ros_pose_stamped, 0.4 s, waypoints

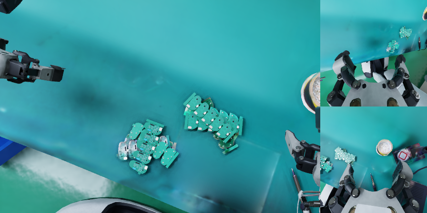R 440 -225 160, 70 25 -67, 38 -92 6, 116. L 363 277 179, 34 -34 -88, -1 -94 35, 116. Camera 246 -3 921, 17 7 -98, 37 -93 0
right_pose: {position: {x: 0.4403, y: -0.2251, z: 0.1603}, orientation: {x: -0.895, y: -0.191, z: -0.400, w: 0.054}}
right_gripper: {position: 0.1159}
left_pose: {position: {x: 0.3634, y: 0.2773, z: 0.1791}, orientation: {x: 0.969, y: 0.023, z: 0.170, w: 0.177}}
left_gripper: {position: 0.1156}

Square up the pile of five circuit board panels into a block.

right_pose: {position: {x: 0.4305, y: -0.1921, z: 0.1357}, orientation: {x: -0.876, y: -0.335, z: -0.337, w: 0.078}}
right_gripper: {position: 0.1138}
left_pose: {position: {x: 0.3844, y: 0.2025, z: 0.1451}, orientation: {x: 0.936, y: 0.203, z: -0.162, w: 0.239}}
left_gripper: {position: 0.1140}
